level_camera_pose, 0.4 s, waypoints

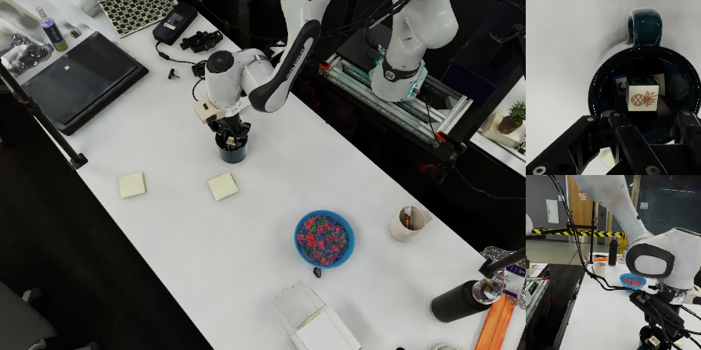R -106 1091 699, -1 100 0, 97 1 -26, 37. Camera 1188, 0 89 46, 100 0 0
R473773425499600500597501474037

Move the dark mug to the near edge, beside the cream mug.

R483762423501600500595500468037
